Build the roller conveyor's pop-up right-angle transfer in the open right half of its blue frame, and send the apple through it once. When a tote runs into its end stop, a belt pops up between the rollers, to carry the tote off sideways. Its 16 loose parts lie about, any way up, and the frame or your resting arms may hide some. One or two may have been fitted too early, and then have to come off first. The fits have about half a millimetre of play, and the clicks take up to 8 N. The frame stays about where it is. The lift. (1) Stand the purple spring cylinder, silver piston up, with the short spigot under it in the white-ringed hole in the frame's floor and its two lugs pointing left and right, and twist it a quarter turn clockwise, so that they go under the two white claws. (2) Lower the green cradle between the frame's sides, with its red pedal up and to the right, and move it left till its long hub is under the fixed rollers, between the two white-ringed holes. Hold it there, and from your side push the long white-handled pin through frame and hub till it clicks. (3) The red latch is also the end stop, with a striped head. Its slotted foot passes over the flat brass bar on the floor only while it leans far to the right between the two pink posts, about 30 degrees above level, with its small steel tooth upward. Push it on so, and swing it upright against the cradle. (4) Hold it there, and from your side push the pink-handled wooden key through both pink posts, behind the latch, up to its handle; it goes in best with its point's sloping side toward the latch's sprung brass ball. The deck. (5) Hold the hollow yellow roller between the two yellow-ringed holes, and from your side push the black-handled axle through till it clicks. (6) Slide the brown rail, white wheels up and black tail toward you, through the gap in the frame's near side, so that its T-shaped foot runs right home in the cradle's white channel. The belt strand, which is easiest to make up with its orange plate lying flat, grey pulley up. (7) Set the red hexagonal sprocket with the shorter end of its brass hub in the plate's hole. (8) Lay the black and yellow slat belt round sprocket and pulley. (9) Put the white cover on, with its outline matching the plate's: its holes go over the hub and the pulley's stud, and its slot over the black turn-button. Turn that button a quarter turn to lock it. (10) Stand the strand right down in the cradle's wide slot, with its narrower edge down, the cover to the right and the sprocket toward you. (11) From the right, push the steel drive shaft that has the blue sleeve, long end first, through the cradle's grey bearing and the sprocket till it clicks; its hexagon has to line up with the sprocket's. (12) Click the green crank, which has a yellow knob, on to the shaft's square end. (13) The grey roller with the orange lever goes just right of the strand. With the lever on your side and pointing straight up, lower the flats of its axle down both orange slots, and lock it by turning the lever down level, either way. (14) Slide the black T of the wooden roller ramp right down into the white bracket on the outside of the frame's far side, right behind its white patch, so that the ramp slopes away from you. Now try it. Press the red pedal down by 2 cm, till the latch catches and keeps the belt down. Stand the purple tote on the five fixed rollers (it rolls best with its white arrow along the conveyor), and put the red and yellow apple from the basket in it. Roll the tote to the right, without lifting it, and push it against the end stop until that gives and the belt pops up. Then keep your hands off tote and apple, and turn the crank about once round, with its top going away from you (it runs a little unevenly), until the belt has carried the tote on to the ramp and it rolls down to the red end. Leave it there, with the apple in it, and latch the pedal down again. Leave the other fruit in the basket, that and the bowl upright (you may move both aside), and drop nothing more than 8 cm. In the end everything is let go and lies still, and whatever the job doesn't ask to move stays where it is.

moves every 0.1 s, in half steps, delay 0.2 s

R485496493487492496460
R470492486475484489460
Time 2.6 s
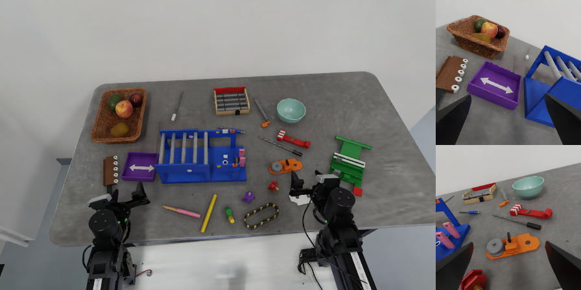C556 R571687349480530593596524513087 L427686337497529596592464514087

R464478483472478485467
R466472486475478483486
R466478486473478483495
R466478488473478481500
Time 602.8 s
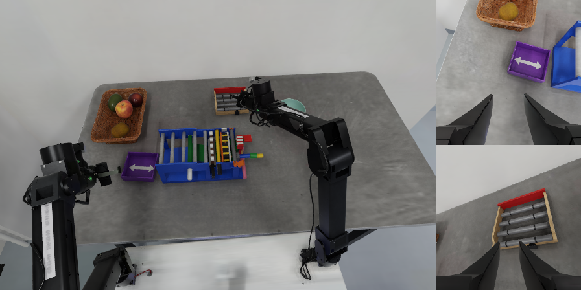C556 R521681428465555576589544509022 L413661334488582556597498524035

R527540533497502469500
R528542523495502471500
R528536527497502471500
R530538528497502469500
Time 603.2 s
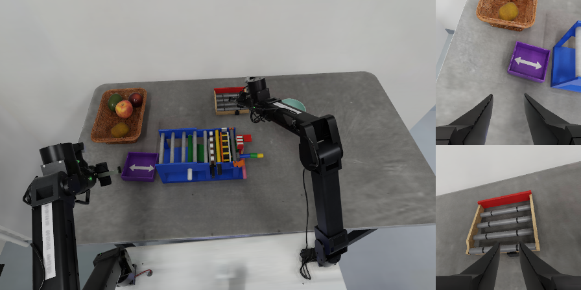C556 R525688435476562575596527508022 L413661334488582556597498524035

R523532516496500479500
R522526514495500481500
R520520514497500483500
R520524512497502483500
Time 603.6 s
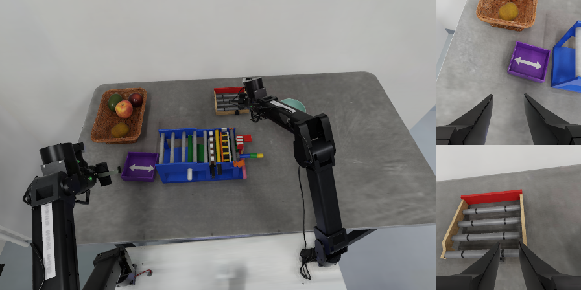C556 R527693439485565574599513508022 L413661334488582556597498524035

R521524510497502485500
R521520510496502487500
R519520509496502487500
R519520509496502487500
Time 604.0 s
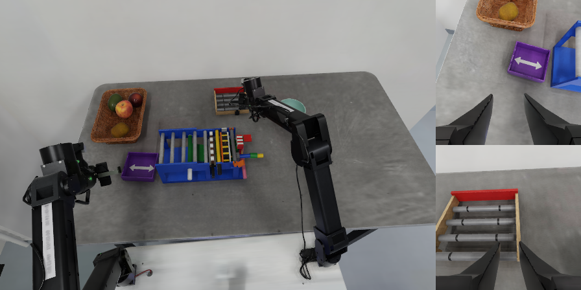C556 R529696440490567573599506509022 L413661334488582556597498524035

R517520509496502487500
R515514505497502491500
R512510502
R510506502
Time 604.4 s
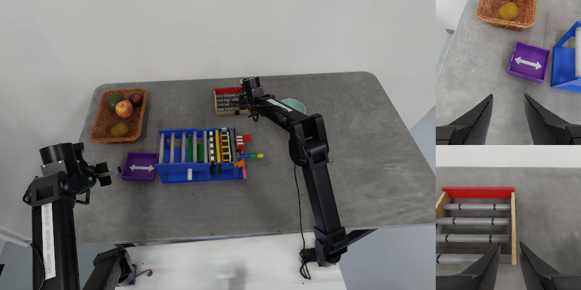C556 R530698442493569572600500509022 L413661334488582556597498524035

R510506502
R510508502
R510506502
R510506502
R506504501
hold
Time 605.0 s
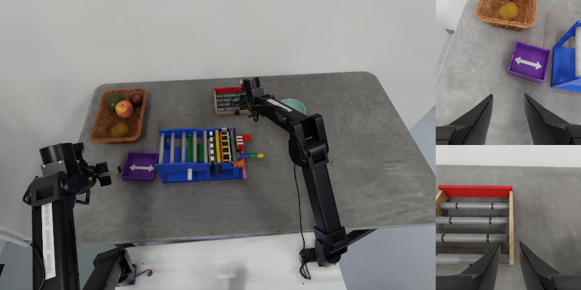C556 R531699442495569572600499509022 L413661334488582556597498524035

hold
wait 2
R498506512502500500508
R498514522504500501508
R499518528506500503505
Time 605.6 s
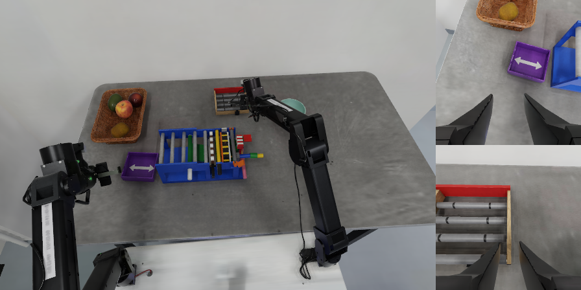C556 R532699442495569572600498508024 L413661334488582556597498524035

R501516531508502503500
R499510528506500503500
R498510524
R497510518
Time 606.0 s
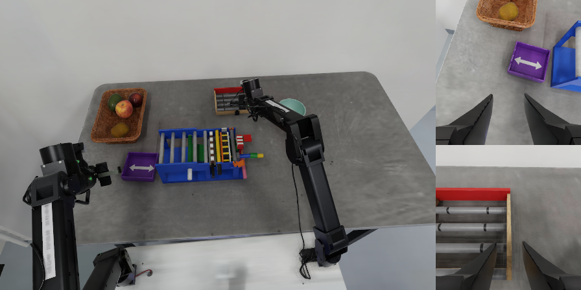C556 R532703447495567574600499507030 L413661334488582556597498524035

R496514513
R496512509
R496512509
R496510509
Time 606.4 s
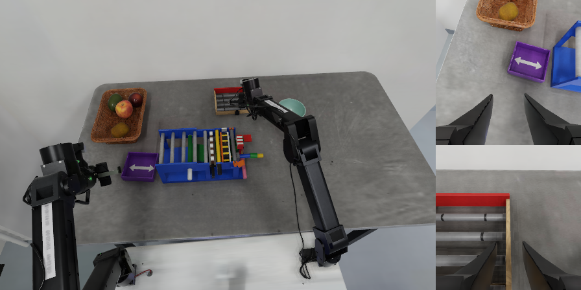C556 R532705451495566575600499507030 L413661334488582556597498524035

R498512512
R499508506
R498506502
hold
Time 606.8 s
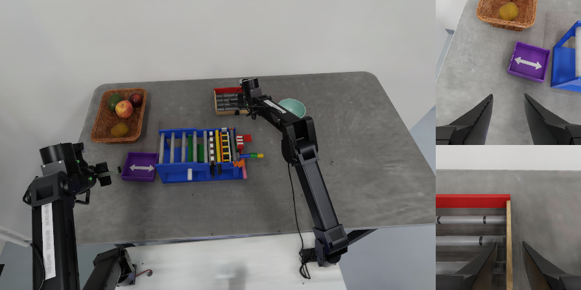C556 R531706453495566575600499507030 L413661334488582556597498524035

hold
R496502499
hold
R498502500500500502470
R498502500500500500470
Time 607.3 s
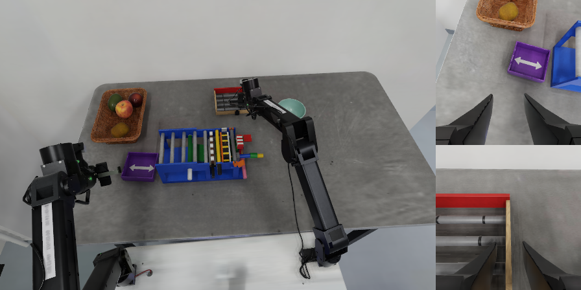C556 R531707453495566575600499507030 L413661334488582556597498524035

R500500500500500500484
hold
hold
hold
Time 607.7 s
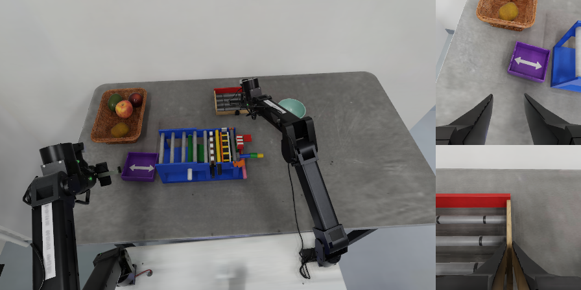C556 R531707453495566575600499508006 L413661334488582556597498524035

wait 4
R500478500
R500454500
R483432481496500499496
R468416462492500497496
R454406439489500494496
R451408424485502493496
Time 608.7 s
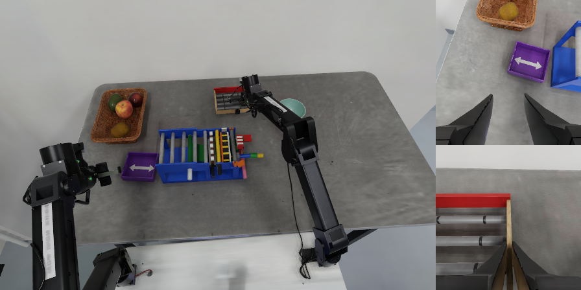C556 R530702451496570572600498508006 L413661334488582556597498524035

R463414414485504491496
R474418410486504489496
R479416411490504490496
R482416409494504491496
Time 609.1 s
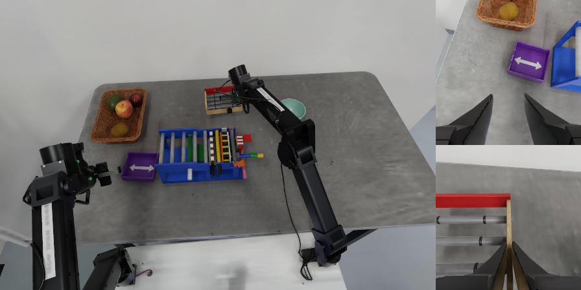C556 R521686437499576565599493510006 L413661334488582556597498524035

R482416407499504494496
R482420407503504496496
R487438414510504500496
R493454424514504502496
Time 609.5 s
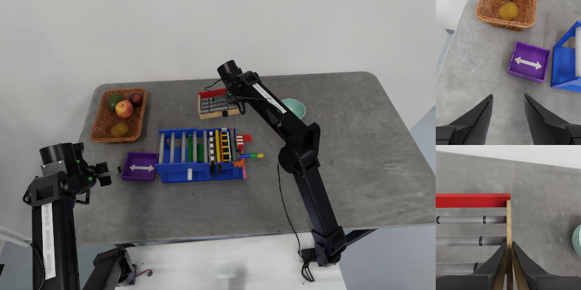C556 R516674422503579561599488511006 L413661334488582556597498524035

R493458436519504507496
R499468437522504512496
R503476436522504512496
R506480444522506512496
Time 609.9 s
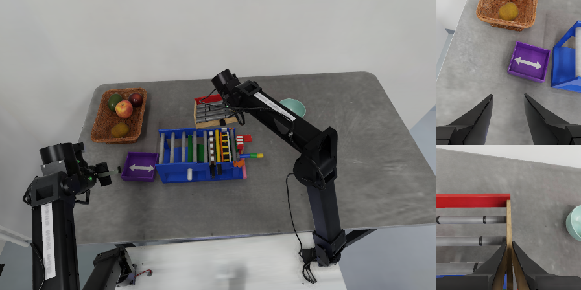C556 R514666403502576565599488511006 L413661334488582556597498524035

R505480462518506511496
R509486471516504511496
R512488476512504510496
R510488477511504508496
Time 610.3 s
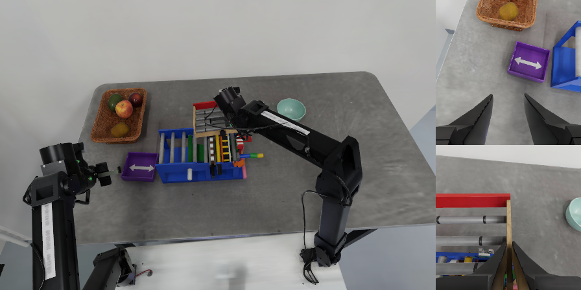C556 R514666393499570572599492509006 L413661334488582556597498524035

R507488481511504508496
R509488485511504506496
R508488487509504506496
R508486489509504506496
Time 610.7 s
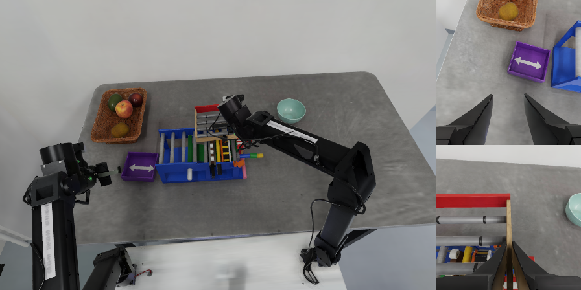C556 R516666388497567574599494509006 L413661334488582556597498524035

R508486487509504506496
R508488489509504506496
R505486493507504505496
R504484499505504505496
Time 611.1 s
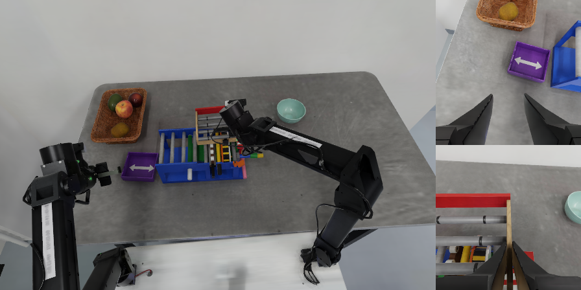C556 R517667385496565576600496509006 L413661334488582556597498524035

R504484501506504503496
R506484501506504503496
R506484501506502503496
R504486501506502503496
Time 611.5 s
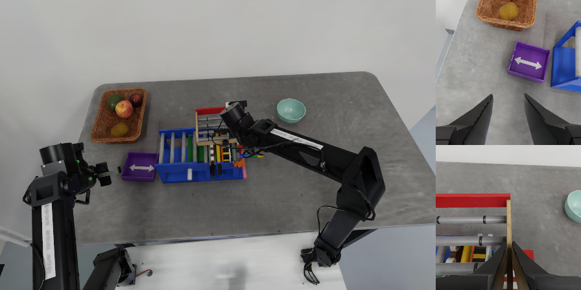C556 R517667385496565576600496508006 L413661334488582556597498524035

R504490503
R502496500
hold
hold
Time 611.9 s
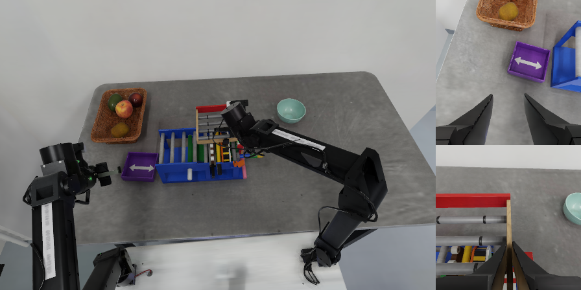C556 R517666385496563577600497507006 L413661334488582556597498524035

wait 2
R498504520
R499508540
R496510554500500502496
R494510556
R490508555502498502496
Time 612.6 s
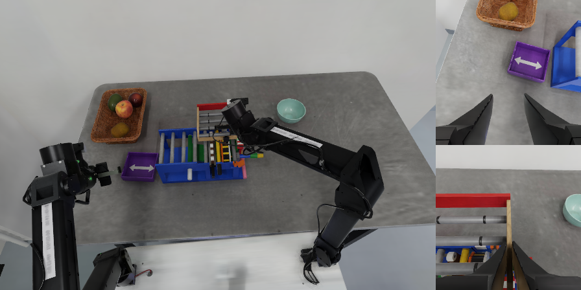C556 R518667389497563578600497506006 L413661334488582556597498524035

R490510555
R491508551
R492506545
R493506537502498502496
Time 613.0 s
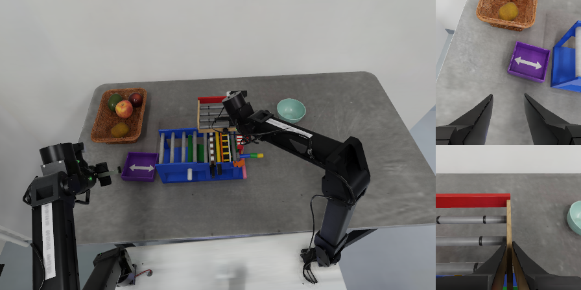C556 R517669399497562578600498505006 L413661334488582556597498524035

R494504521
R493504517
R493502519
R492504521
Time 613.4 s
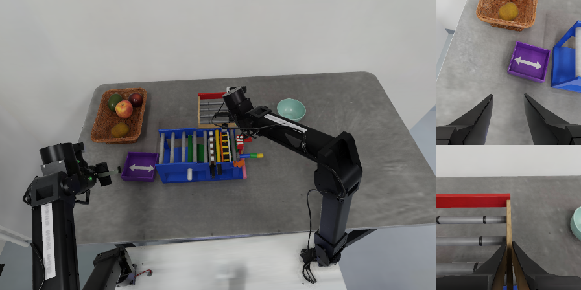C556 R517670405497562579600499504006 L413661334488582556597498524035

R494506521
R494504519
R494504519
R493504515
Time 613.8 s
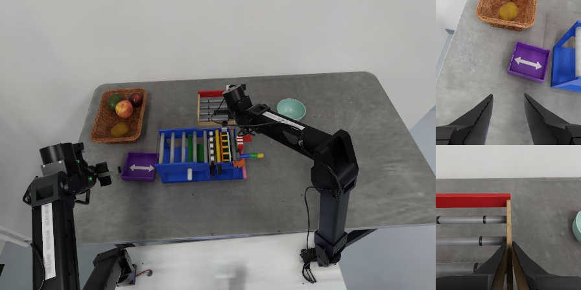C556 R517670408497562579600499504006 L413661334488582556597498524035

R494502511
R495502505
R495502505
R495502503
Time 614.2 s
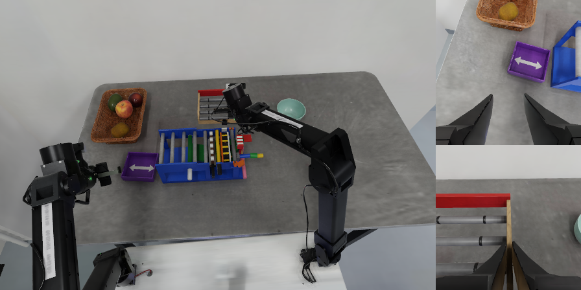C556 R517671410497562579600499504006 L413661334488582556597498524035

R495502503
R495500503
hold
hold
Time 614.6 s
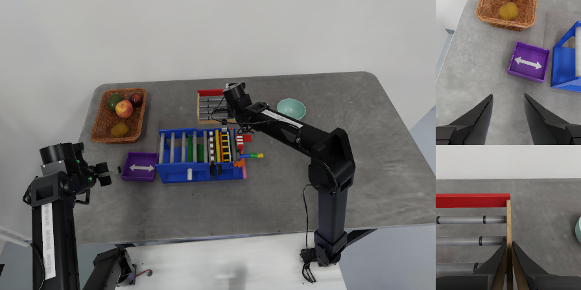C556 R517671410497562579600499505006 L413661334488582556597498524035

hold
R500508500
R500512500
R500516500
R502522498
R502524498
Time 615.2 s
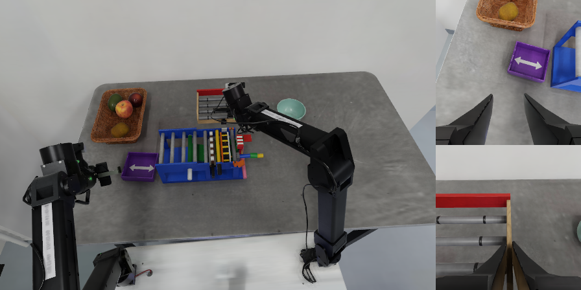C556 R516671410496561579600500506006 L413661334488582556597498524035

R500522500
R500514500
R500508498
R500506498
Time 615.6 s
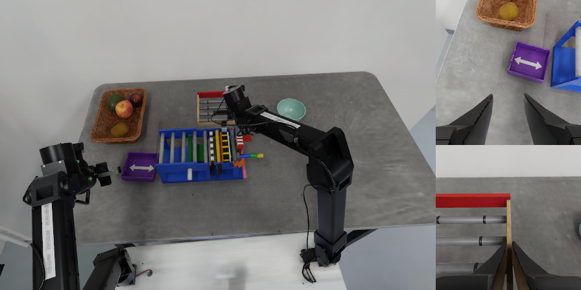C556 R516674410496561579600500506006 L413661334488582556597498524035

R500506498
R501506496
R502504498
hold
hold
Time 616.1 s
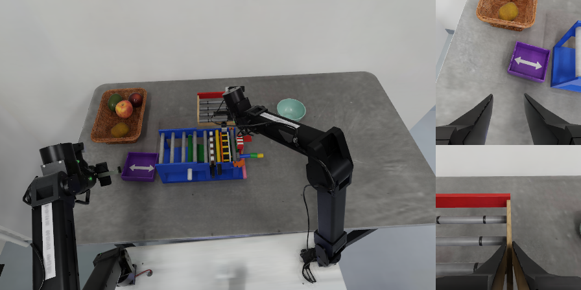C556 R516675410496562579600499506006 L413661334488582556597498524035

hold
R501500496
R501500494
R501498494
R499494494
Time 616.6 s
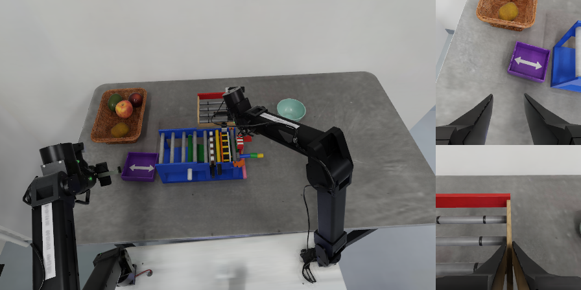C556 R516675410496562578600499506006 L413661334488582556597498524035

R499492494
R499494496
R499496496
R499496496
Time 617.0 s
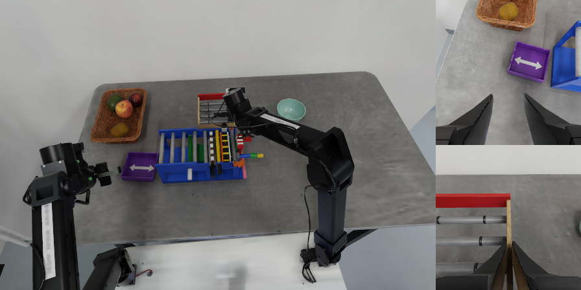C556 R517676410496562578600499506006 L413661334488582556597498524035

R499496496
R499496496
R499500496
R498502498
hold
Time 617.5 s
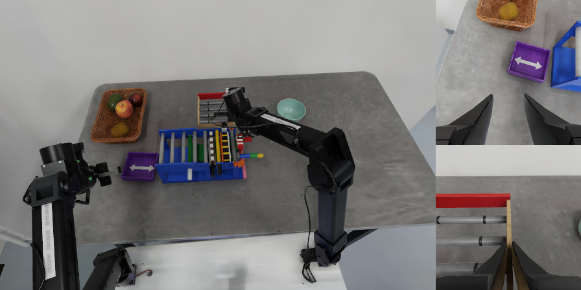C556 R516675409496561579600499506006 L413661334488582556597498524035

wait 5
R500506500
R500510500
R500514500
R500516500
R500520500
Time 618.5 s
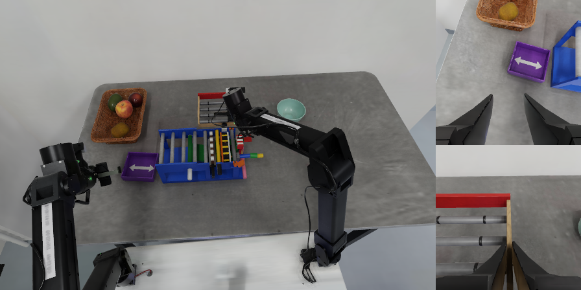C556 R517675409496561579600500505006 L413661334488582556597498524035

R500522500
R500524498
R500522498
R500522500
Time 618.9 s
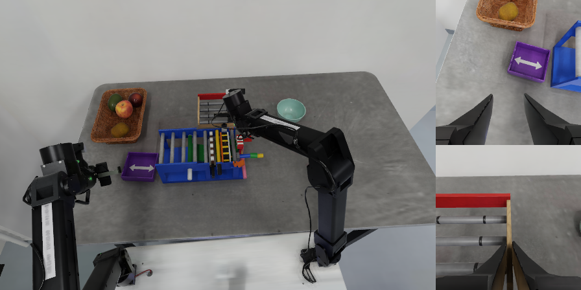C556 R516676409496561579600500505006 L413661334488582556597498524035

R500524500
R500522498
R500520498
R500522498
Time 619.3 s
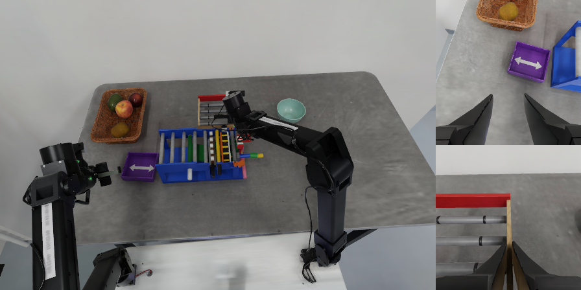C556 R516678409496561579600500505006 L413661334488582556597498524035

R498524500
R498524500
R500524500
R500522500
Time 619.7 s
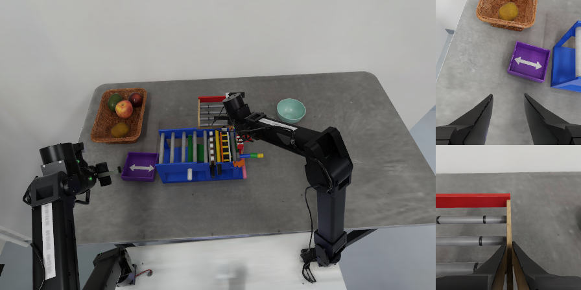C556 R517680409497561579600500505006 L413661334488582556597498524035

R500522500
R500518500
R500512500
R500510498
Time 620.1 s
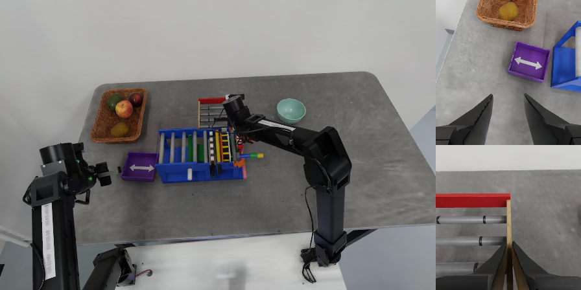C556 R517682409497561579600500505006 L413661334488582556597498524035

R500510498
R500510500
R500508500
R500504498
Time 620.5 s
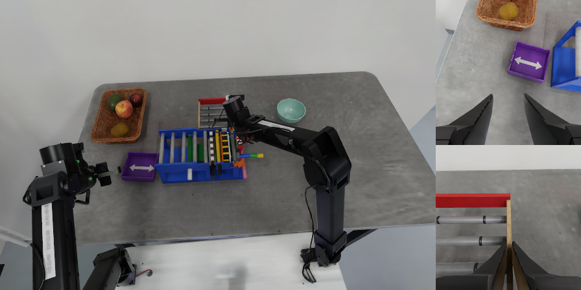C556 R517683409497561579600500505006 L413661334488582556597498524035

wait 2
R500502500
R500506500
R500506500
R500508500
R500510500
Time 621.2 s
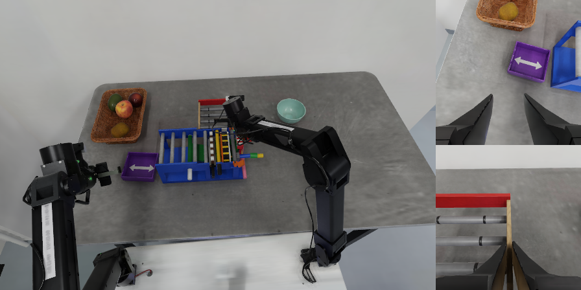C556 R516684409496561579600500505006 L413661334488582556597498524035

R500512500
R500500500
hold
hold
